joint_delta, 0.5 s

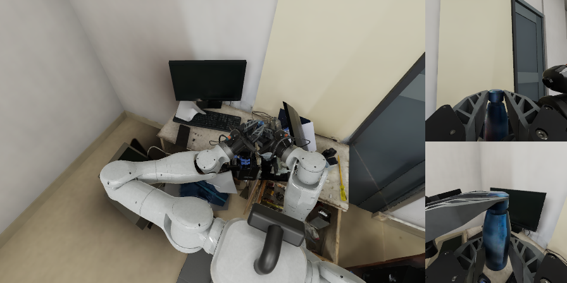R joints -64 -106 76 -117 -31 60 67, 448 128 365, 48 85 -21, 87 -49 0, 28. L joints 28 -2 -16 -139 -72 -22 23, 442 128 428, 83 -49 27, -51 -86 -1, 21. Camera -104 84 1028, 53 24 -81, 42 -91 0

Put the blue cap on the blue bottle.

R584549548620587427620472 L490518490619378492178479
